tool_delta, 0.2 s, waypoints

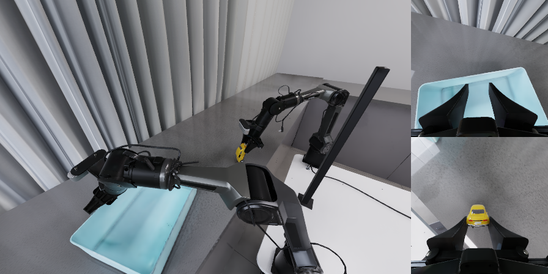R 189 448 584, -39 92 -5, -16 -2 99, 42. L -268 376 296, -49 78 39, 46 -15 87, 40. Camera 533, 0 55 83, 100 0 0

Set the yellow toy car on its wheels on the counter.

R476500510500496500495 L495543503493497498501
